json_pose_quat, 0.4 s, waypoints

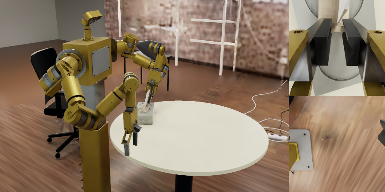R 429 -466 120, 0 0 -100, 1 -100 0, 91. L 271 224 118, -20 -25 -95, -97 -10 23, 12. Camera 942 -1676 890, -32 88 -34, 94 34 0
{"right": {"position": [0.429, -0.466, 0.120], "rotation": [0.001, 1.000, 0.006, 0.001], "gripper": 0.091}, "left": {"position": [0.271, 0.224, 0.118], "rotation": [0.161, 0.742, -0.651, 0.008], "gripper": 0.012}}

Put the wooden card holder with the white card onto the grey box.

{"right": {"rotation": [0.001, 1.000, 0.006, 0.000]}, "left": {"position": [0.270, 0.224, 0.115], "rotation": [0.160, 0.740, -0.653, 0.007], "gripper": 0.006}}
